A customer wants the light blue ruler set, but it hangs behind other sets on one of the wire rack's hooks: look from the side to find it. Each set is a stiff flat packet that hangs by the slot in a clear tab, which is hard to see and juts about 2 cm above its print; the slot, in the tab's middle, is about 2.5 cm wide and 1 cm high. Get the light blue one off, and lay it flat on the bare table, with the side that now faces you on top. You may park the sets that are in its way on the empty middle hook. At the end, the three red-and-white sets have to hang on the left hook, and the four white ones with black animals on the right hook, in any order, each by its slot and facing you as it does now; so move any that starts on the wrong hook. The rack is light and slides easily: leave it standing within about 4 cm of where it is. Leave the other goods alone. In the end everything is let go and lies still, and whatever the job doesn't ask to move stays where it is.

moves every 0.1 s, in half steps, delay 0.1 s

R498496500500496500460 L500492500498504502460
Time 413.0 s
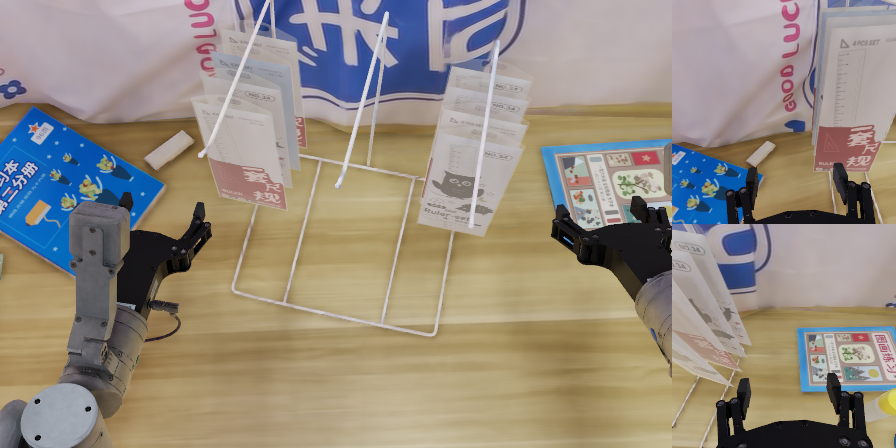C567 R566676326489556582599501512071e589668200 L455682330514530594599501485071e436668189

R494494502500490500460 L500484500496508504460
R492488505500482498468 L498464502497514508467
R492486505500478498486 L500454502497520510486
R492480507500472496495e584456524 L498438502495524512495
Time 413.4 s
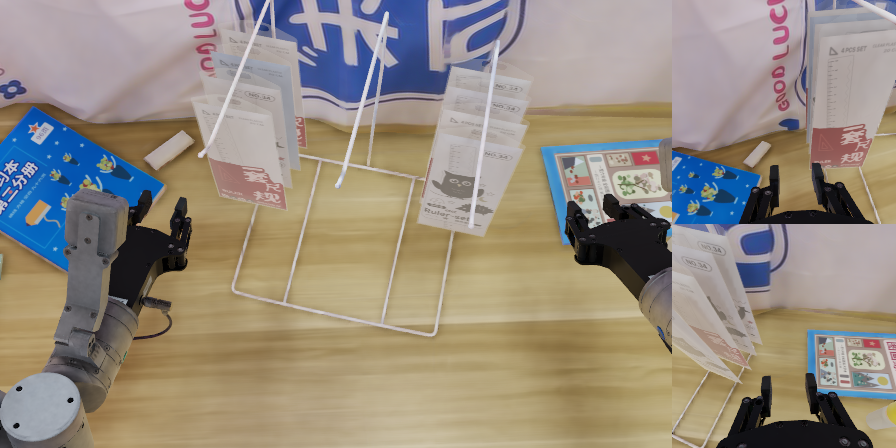C567 R563674326480557580597502522030e595666201 L455678329521534592597503477029e430667192

R488478507500468496500e596444531 L496432502491528515500
R491476509500466494500 L494422504493530517500
R489476509500464494500 L494422504493532519500
R489474511500464494500 L496422504493532519500
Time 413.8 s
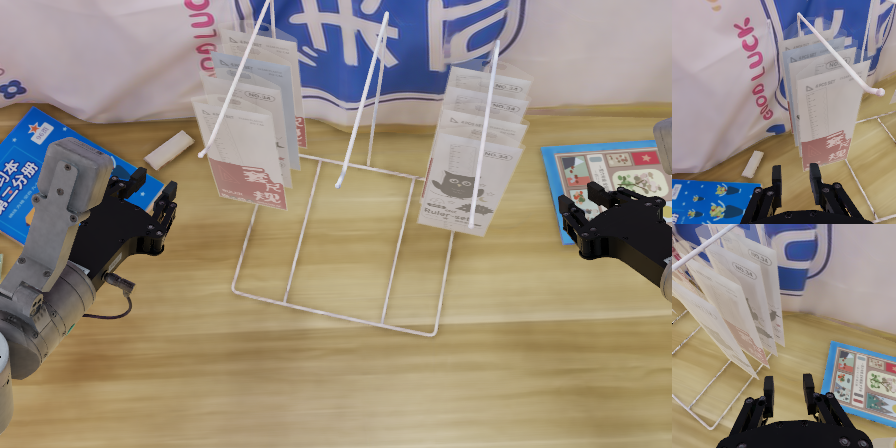C567 R559670326462557572589502546027e610656207 L456666328536544582589510456026e415662202

R489474509500464496500 L494422506493530517500
R489472511502464496500e553430546 L496426506493530517500
R491474511500464496500e544434549 L496428506493530519500
R491472513500464494500 L513440509491530519500
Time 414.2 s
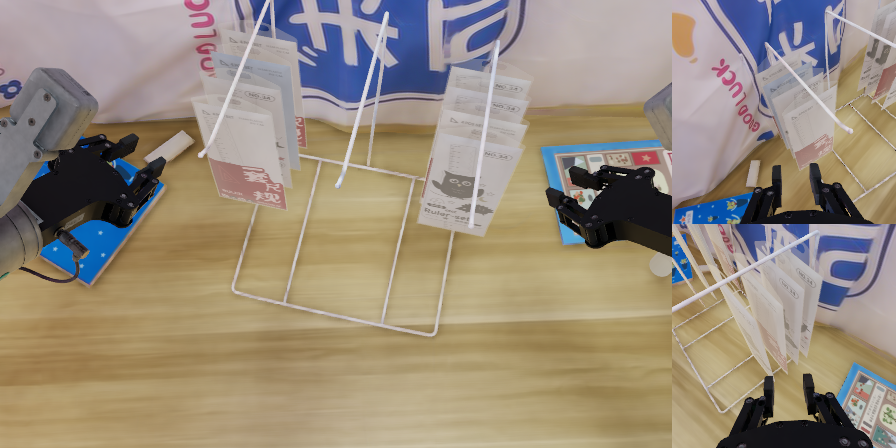C567 R554665327444559558573501569027e621644216 L457651328549554568574515435026e400649217

R489468515502464496500 L525448512491530517500
R487466515502464498500 L543460515491532517500e474416586
R487468515502466498500 L556470520493532517500e492426593
R487470515502470498500 L562480522493528517500
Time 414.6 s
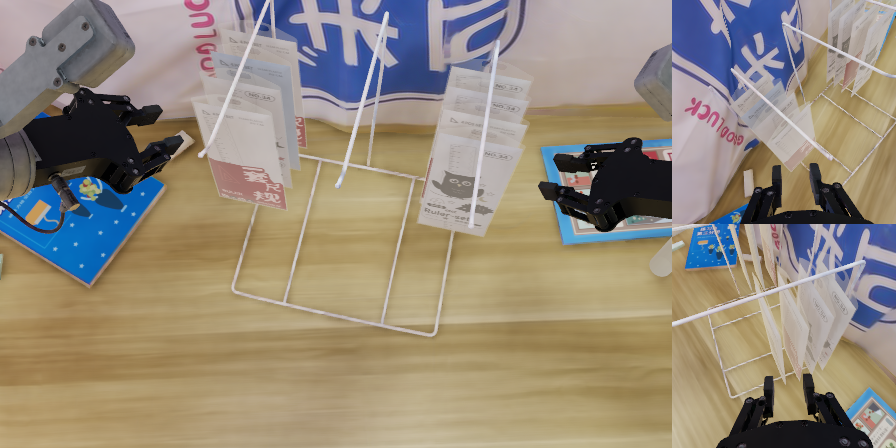C567 R551661328431560540551501586027e624635227 L464643330556565551555517418026e392633234

R487472513502472498500 L568486521493526515500
R489476511502478498500 L561490518495522508500
R489480509502482500500 L559492518497520508500
R488484507500482500500 L565496517495522510500
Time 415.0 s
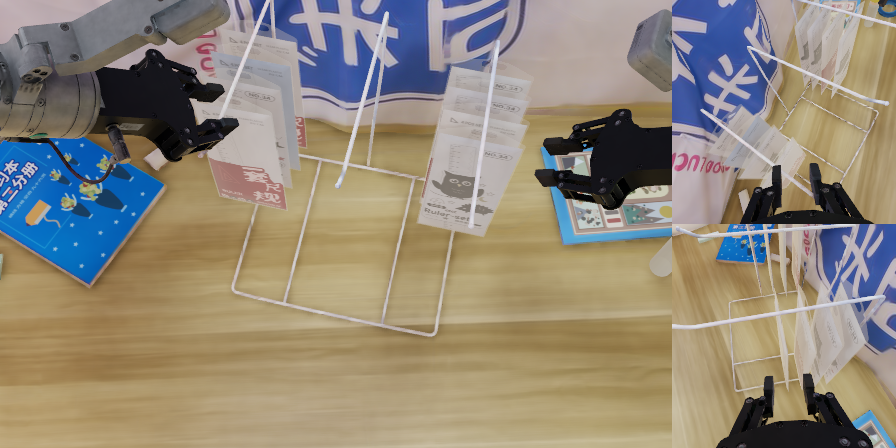C567 R548657329425561526533500594027e622632237 L476642334558573537538516409026e397625251

R492486507500486500500e498474528 L561494514495522510500e532452562
R492486507502490500500e503470520 L559494516493522511500e536444560
R500492506502492498500 L562496522493522513500
R498492504500492500500 L561496516495520510500
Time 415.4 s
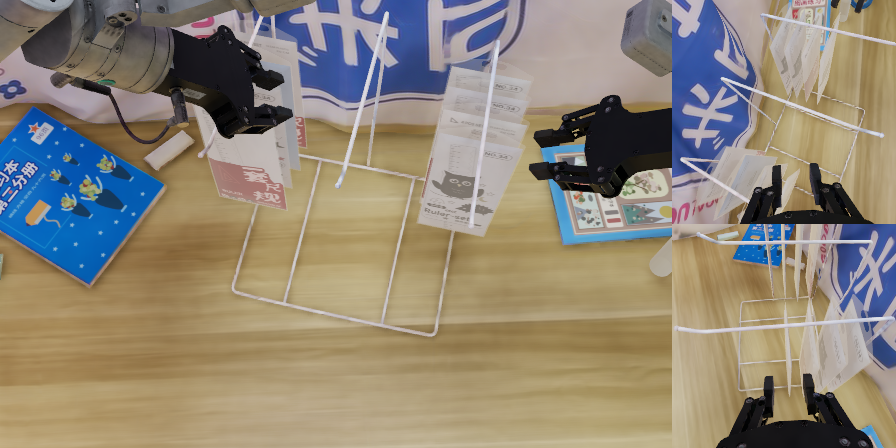C567 R547655330423561519524500597027e622628242 L489642337557579523521513403026e405617264

R498496502 L561496516495520510500
Re508480501 L565496517493524511500e564438554
Re510476499 L561496514495522510500e561434544
R506500504 L549496519497518512500
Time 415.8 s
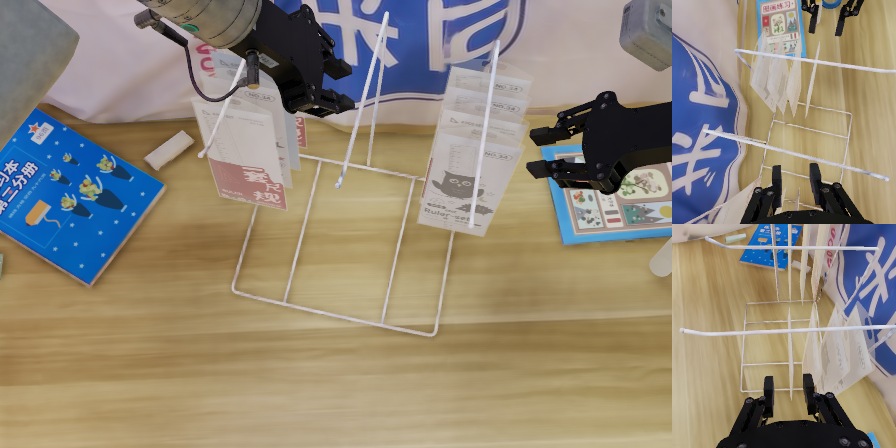C567 R546654330422561516521501598027e622626243 L502642339554583510504509400026e418608275

R504498502 L551498514495518510500
L549498513495516508500
L533498510496512506500
Re510478499 L521504509499510508500
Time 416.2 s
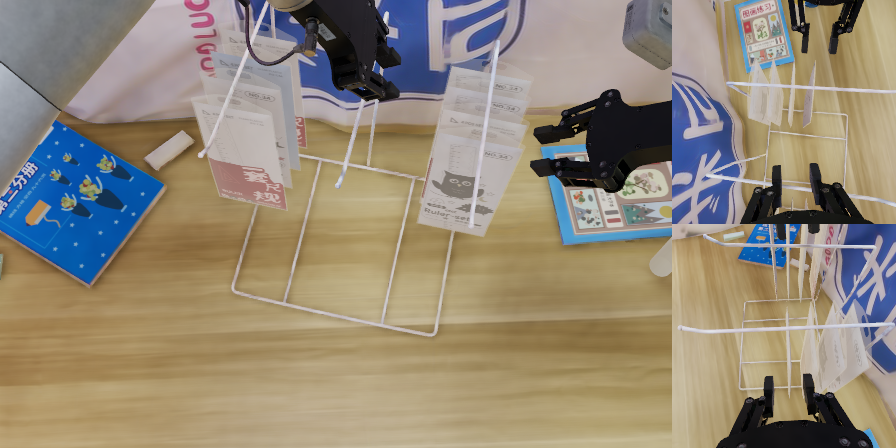C567 R546654330423561517521500598027e622625243 L512642342550587500491505401026e432599281

Re510476499 L519510507496510506500
R504498504 L518510505496510506500
L510508505498506506500
L506506504500504506500
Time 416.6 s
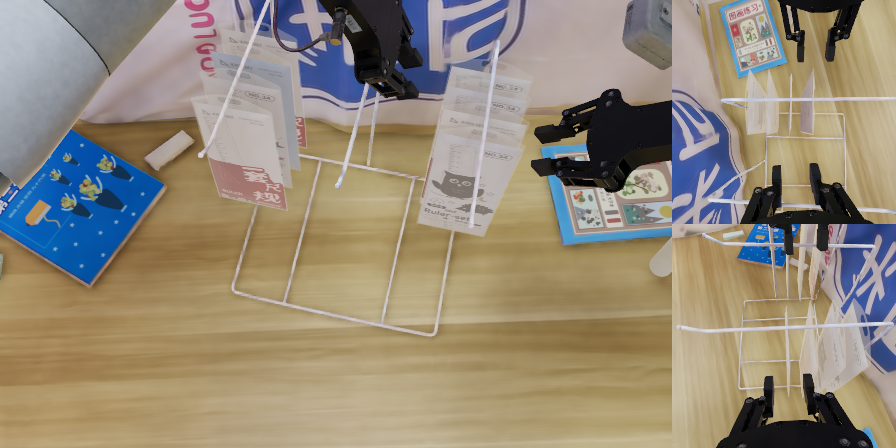C567 R547654330423561517521500598027e623622243 L517644342546588494484502401026e440591283

L506508502500506504500
Re508480499 L506510500498506504500
Re508480499 L504512500498506504500
R504500502 L500508502
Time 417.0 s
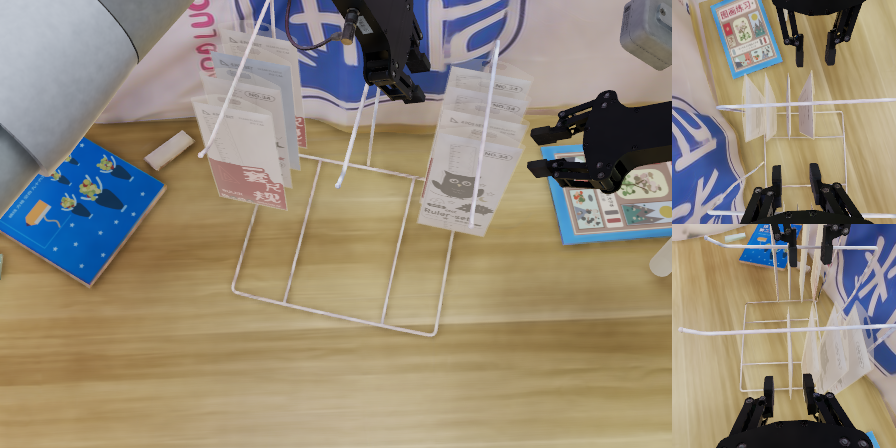C567 R546654330422561516521500598027e624621243 L518645342544589491480500402026e445588283

L498504502
hold
hold
hold
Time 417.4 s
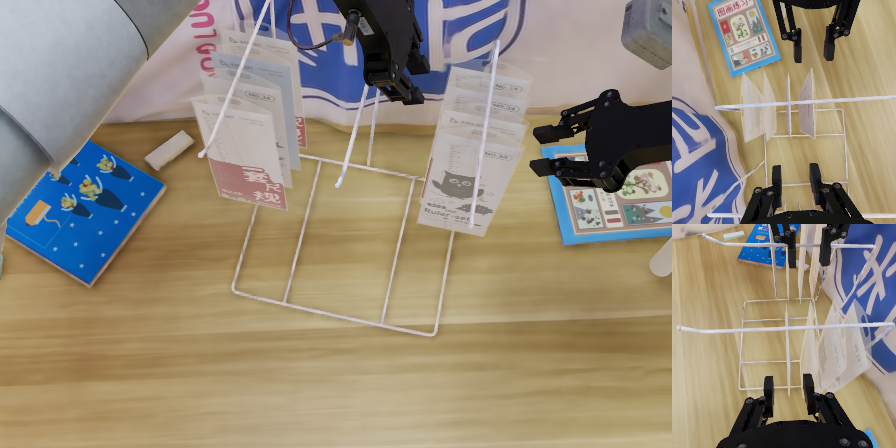C567 R546654330423561517521500598027e624620243 L518646343543590491479500402026e446588283

hold
hold
hold
R490510501
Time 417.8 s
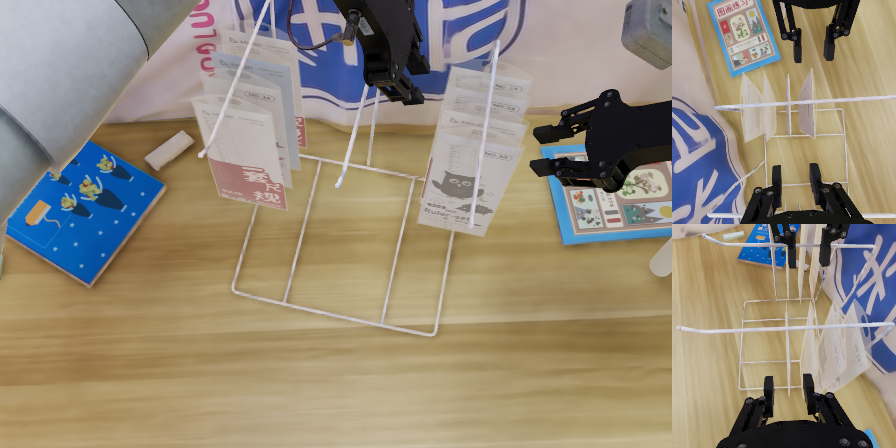C567 R546654330423561517521500598027e624620244 L518646343543590491479500402026e446588283

R480520503
R470526500
R468524500
R472520498
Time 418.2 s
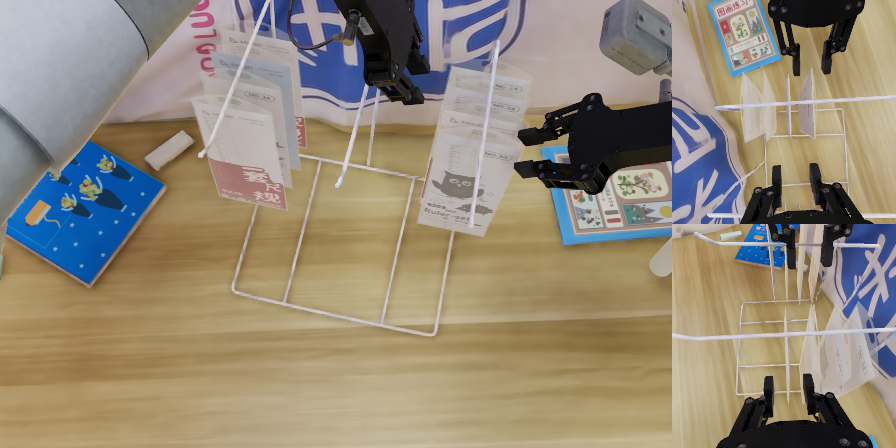C567 R544657331423561517522500598027e623621244 L518646343543590491479500402026e446587283

R478518498
R486514499
R486512497
R488510497e500494502
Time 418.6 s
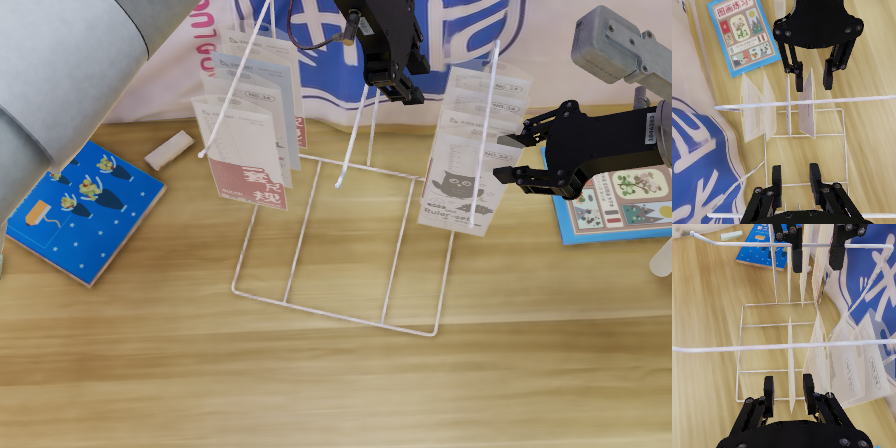C567 R539660331423561517521500598027e621623246 L518646343543590491479500402026e446587283

R486512495e500494502
R488508499
R486506499
R490506497500500500473
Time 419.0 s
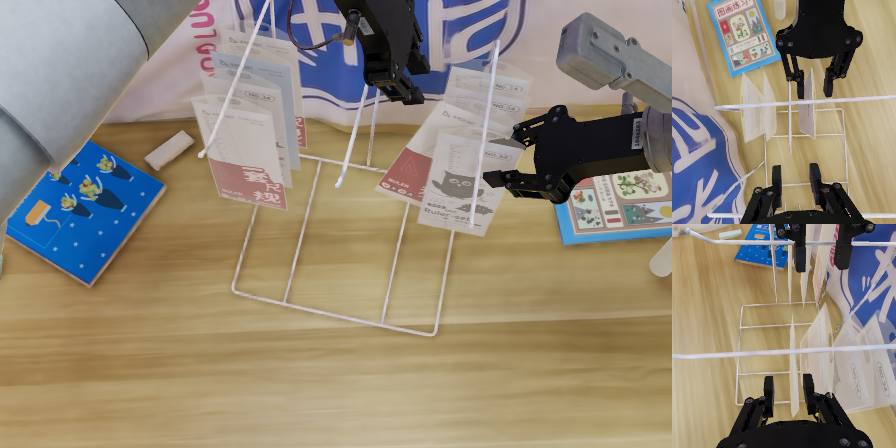C567 R537662331423561517522500598027e621622246 L518646343543590491479500402026e446587283

R496504496500500498473
R498502496500500498485
hold
hold
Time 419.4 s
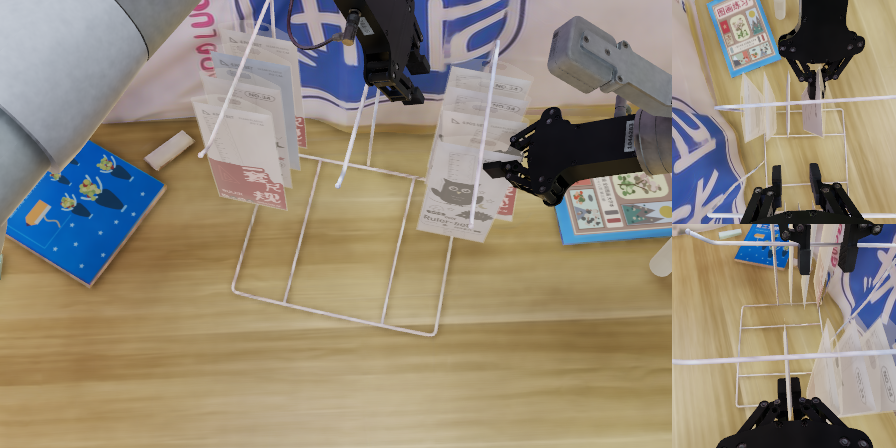C567 R536662331423562517522500598004e621622247 L518646343543590491479500402026e446587283

hold
hold
hold
hold
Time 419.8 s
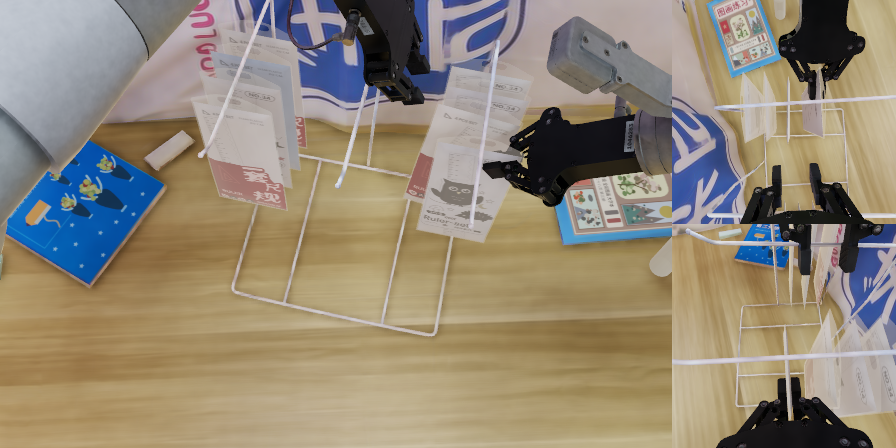C567 R536662331423562517522499598004e621622247 L518646343543590491479500402026e446587283

hold
hold
hold
hold
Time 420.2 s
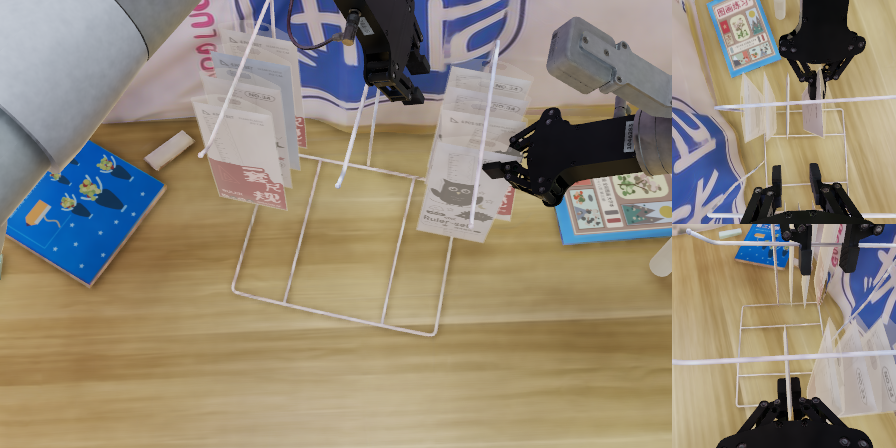C567 R536662331423562517522499598004e621622247 L518646343543590491479500402026e446587283

hold
hold
hold
hold
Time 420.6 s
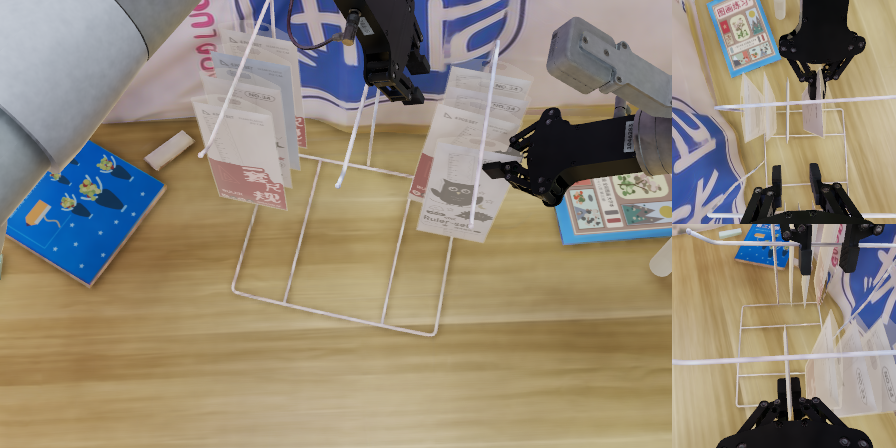C567 R536662331423562517522499598004e621622247 L518646343543590491479500402026e446587283

hold
hold
hold
hold
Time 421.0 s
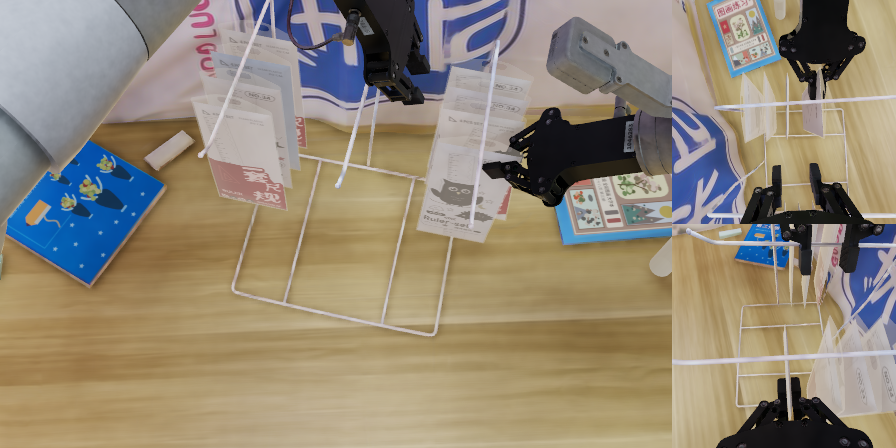C567 R536662331423562517522499598004e621622247 L518646343543590491479500402026e446587283

hold
hold
hold
hold
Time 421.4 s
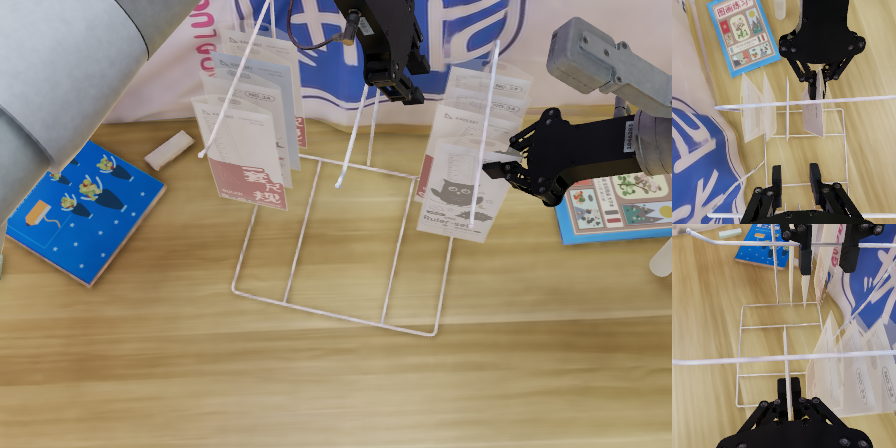C567 R536662331423562517522499598004e621622247 L518646343543590491479500402026e446587283

hold
hold
hold
hold
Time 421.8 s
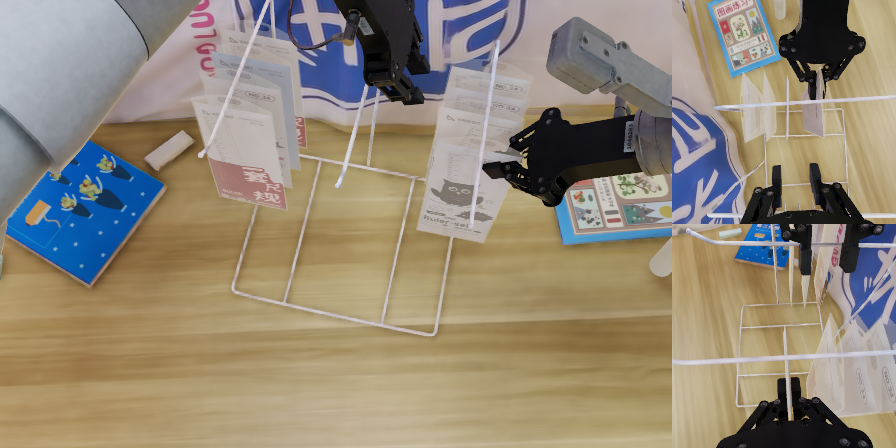C567 R536662331423562517522499598004e621622246 L518646343543590491479500402026e446587283

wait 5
R500498500
R500494498
R497494490496500502497
R497494486
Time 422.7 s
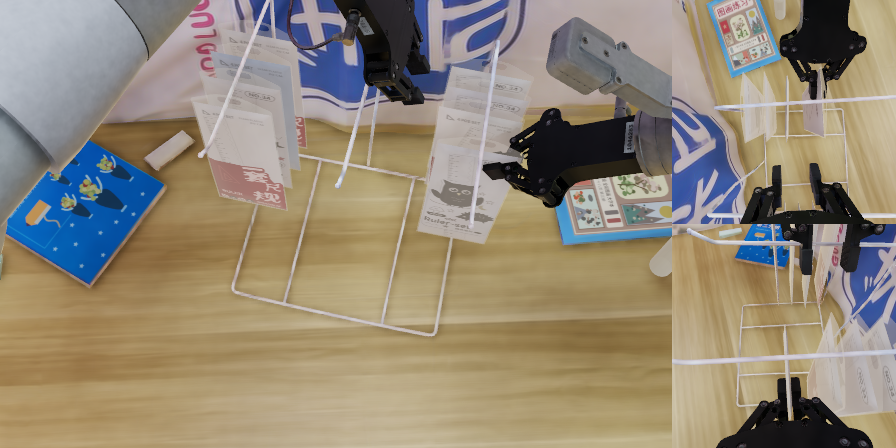C567 R536662330423562517522500598004e622622246 L518646343543590491479500402026e446587283

R492492467494502502497 Le508482497
R489492451490504503497 Le508480495
R488494439490504503497 L494500504
R487494435490506503497
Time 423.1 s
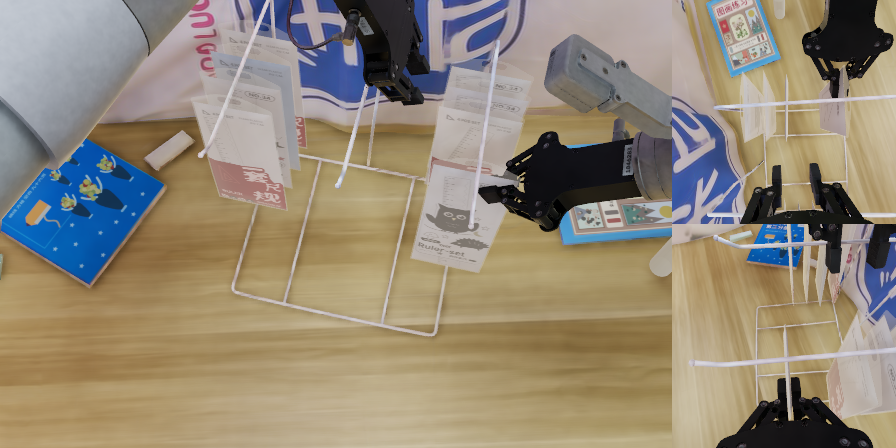C567 R534661322423562515524506597004e624622242 L518646343543590491479501402026e447585283

R490494447490504503497
R493496462490502503497
R494494472492502503497
R492492474492500503497 Le508484497
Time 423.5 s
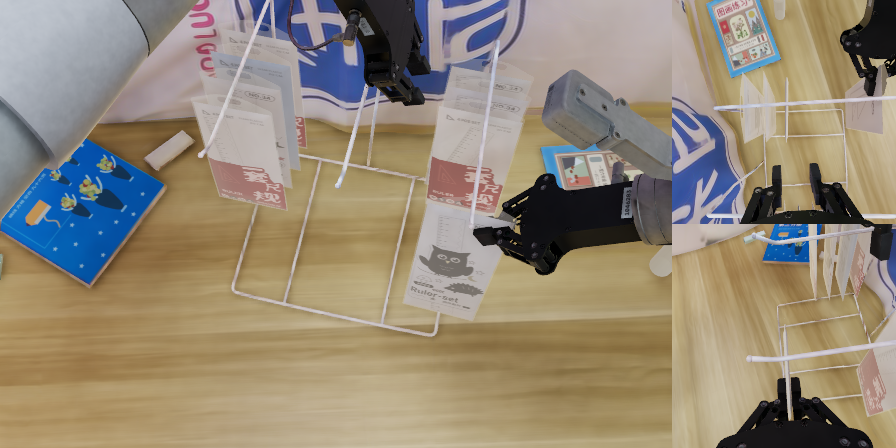C567 R532661312422562513527514595004e627621237 L518646342543590491479500402026e447585283

R494488478492500503497 L512500497e518484497
R494484478494500502497 L520502499
R494482478496500502497 L534514494
R494482476496500502497 L536528493
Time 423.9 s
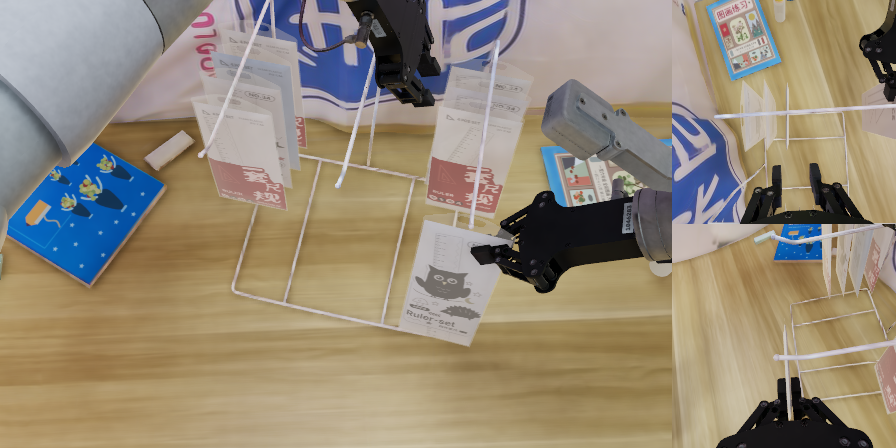C567 R531659307422561509527519594004e628620235 L521647342543590491479501402026e450584282

R494482468 L531542490
R495480462 L527548490
R521488456 L525550486
R547494457 L523550484
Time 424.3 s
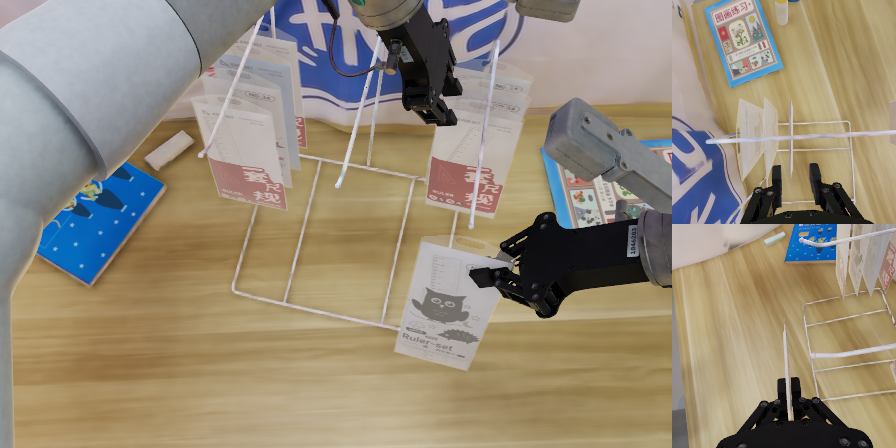C567 R530656300421561508526521594004e630618230 L527655341543590492479501402026e453587283

R540500473 L515532489
R547500485 L509522491
R559498484 L510518493
R567500489 L508520493
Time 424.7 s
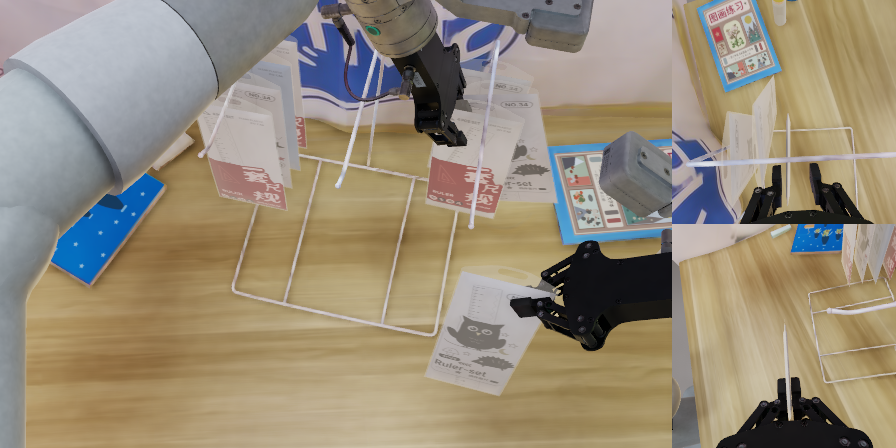C567 R539656294421561508526521594004e634612221 L530660340543590492479501402026e454590284

R546500497 L508514493
R536500505 L504508496498500500473
R533498510 L502504496498500500473
R533500512 L500504498498500500485
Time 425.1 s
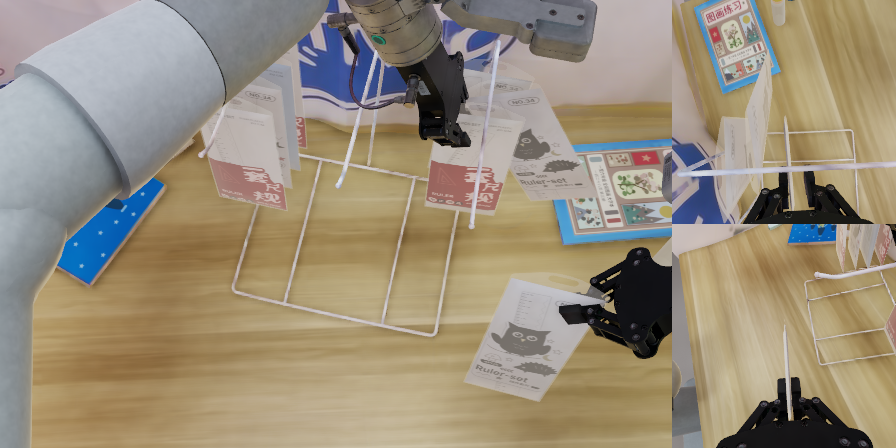C567 R549656293421561508526521594004e635608216 L531662339542590491478501402009e454591284

R527498510
R521498509
R515498511
R511496513
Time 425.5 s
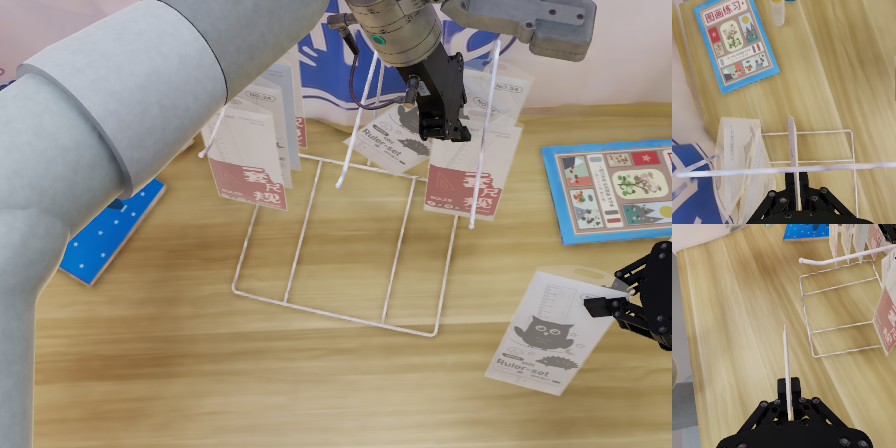C567 R554657295421561508526521594004e635607215 L531662339543590491479500402004e454591284

R507496516
R505496516
R505494514
R503494510
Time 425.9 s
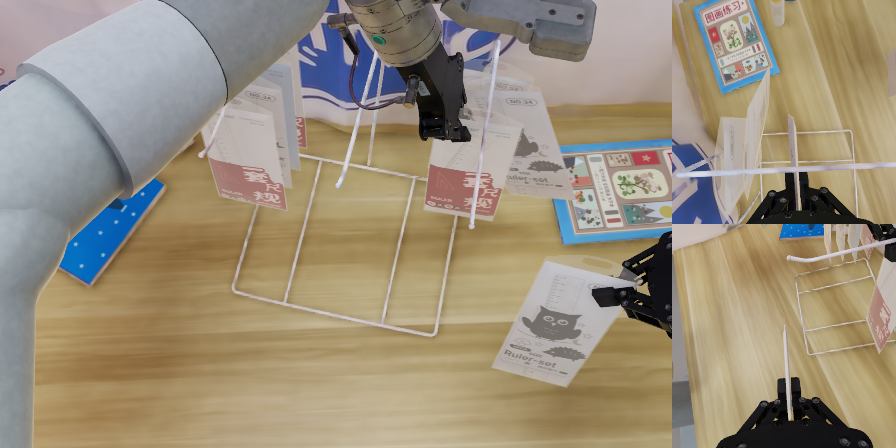C567 R556657297421561508527521594004e635608217 L531662339543590491479500402004e454591284

R500496506
R498496502
R498496502
R498496502
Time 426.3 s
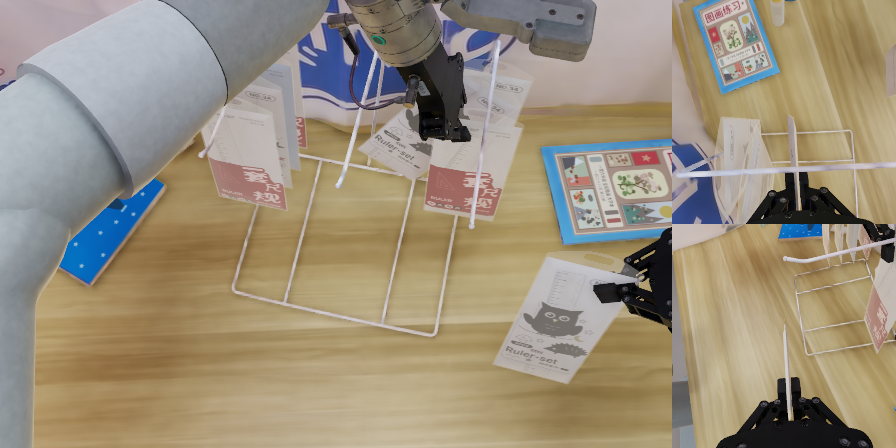C567 R556657298421561509527521594004e635609217 L531662339543590491479500402004e455591284

R500496502
R500496502
R500496502
hold
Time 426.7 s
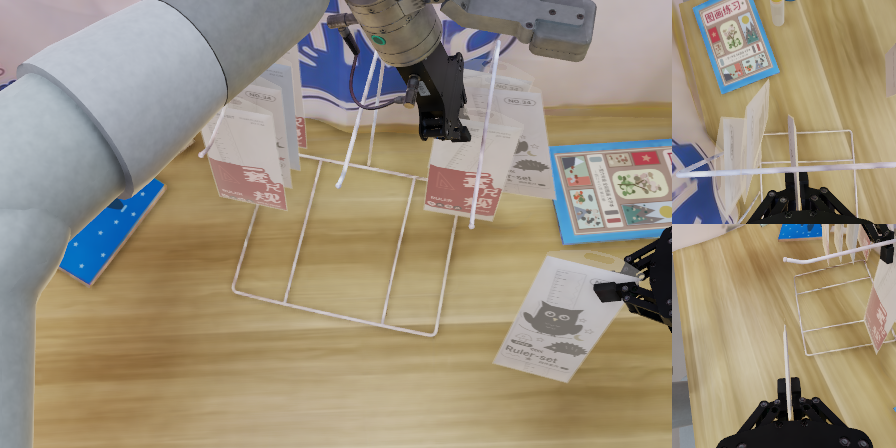C567 R556657298421561509527521594004e635609217 L531662339543590491479500402004e455591284

hold
hold
hold
hold
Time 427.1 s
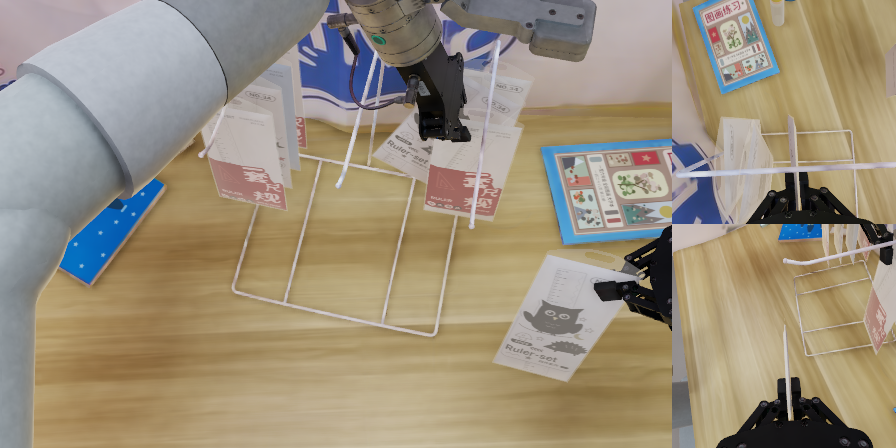C567 R556656298421561509526521594004e635609217 L531662339543590491479500402004e455591284

hold
hold
hold
hold
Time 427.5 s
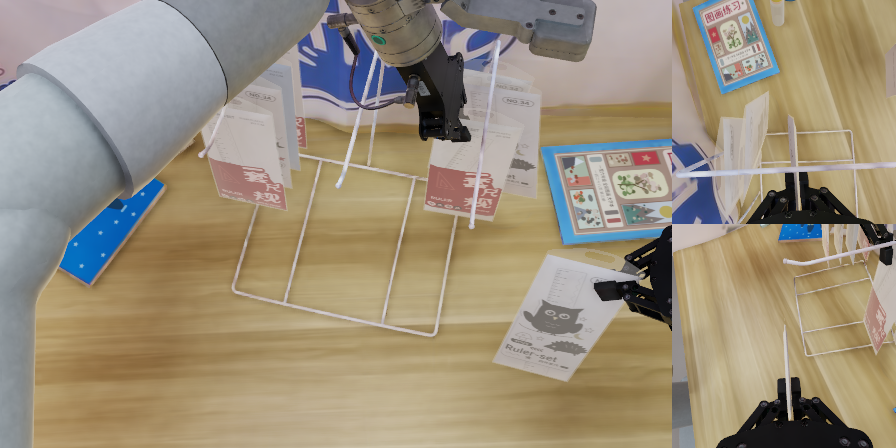C567 R556656298421561509526521594004e635609217 L531662339543590491479500402004e455591284

hold
hold
hold
hold
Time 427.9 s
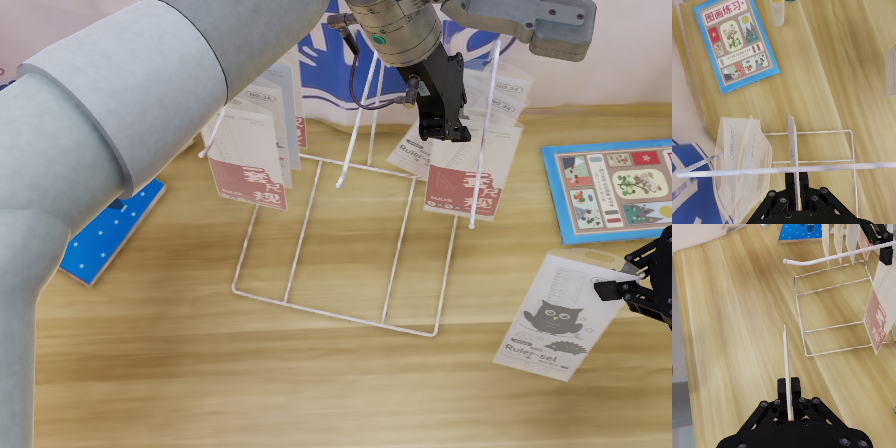C567 R556656298421561509526521594004e635609217 L531662339543590491479500402004e455591284

hold
hold
hold
hold
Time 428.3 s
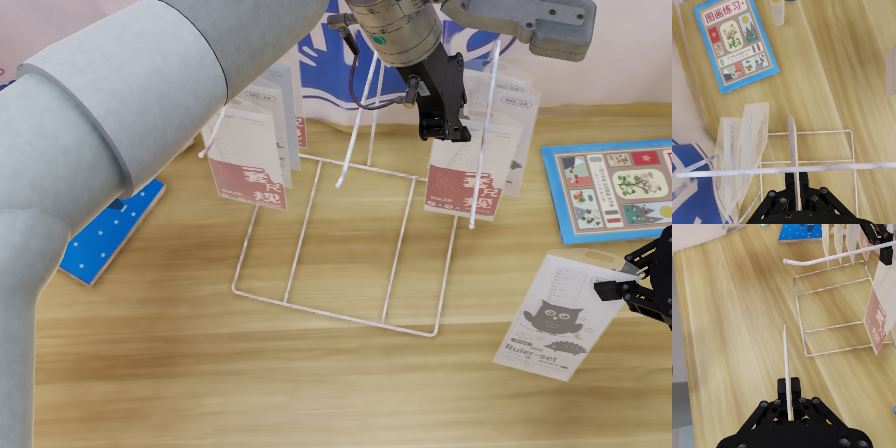C567 R556656298421561509526521594004e635609217 L531662339543590491479500402004e455591284

hold
hold
hold
hold
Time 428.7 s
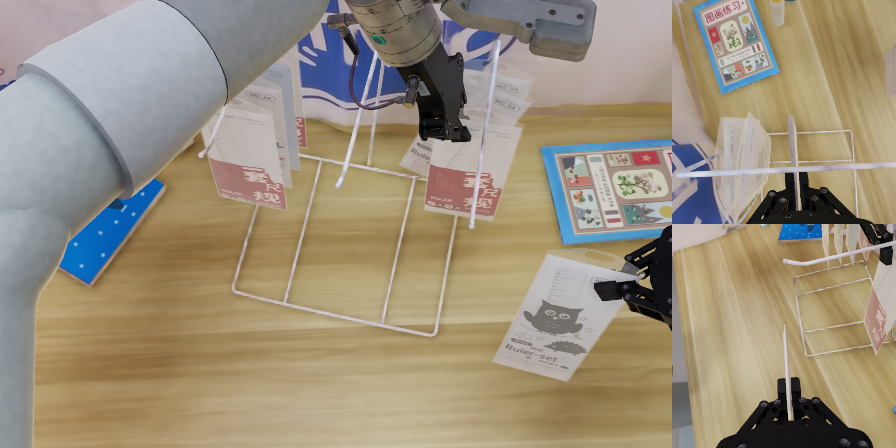C567 R556656298421561509526521594004e635609217 L531662339543590491479500402004e455591284

hold
hold
hold
hold
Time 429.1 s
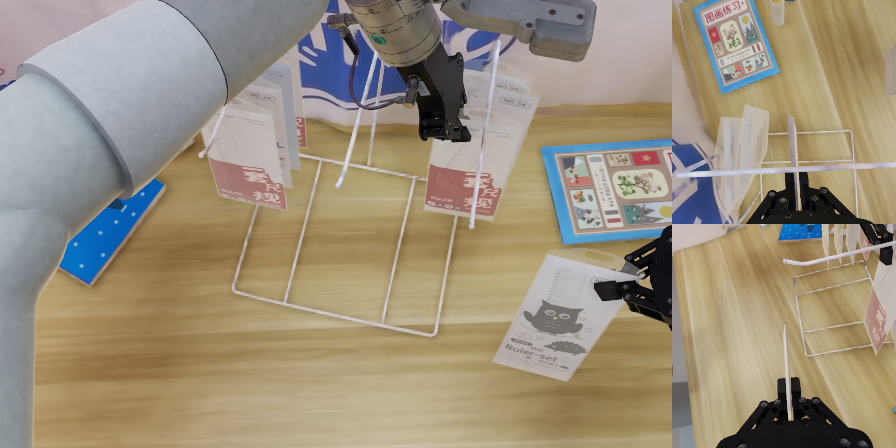C567 R556656298421561509526521594004e635609217 L531662339543590491479500402004e455591284

hold
hold
hold
hold
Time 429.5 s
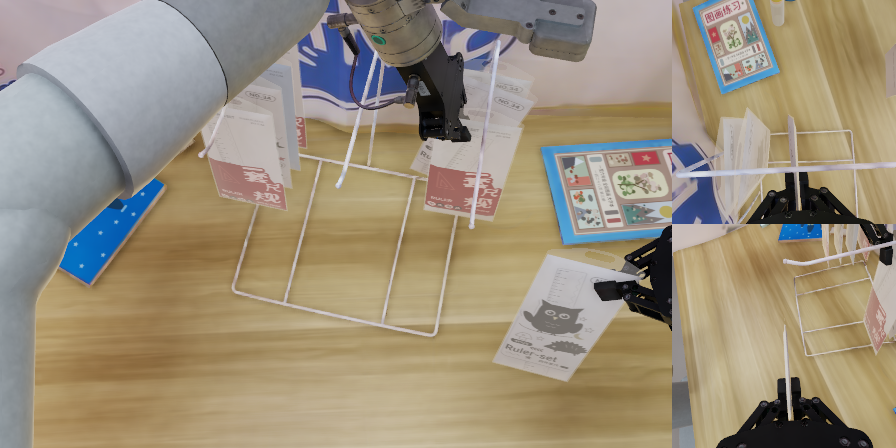C567 R556656298421561509526521594004e635609217 L531662339543590491479500402004e455591284

hold
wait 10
L500498498
L502494498
L499494490498500500496
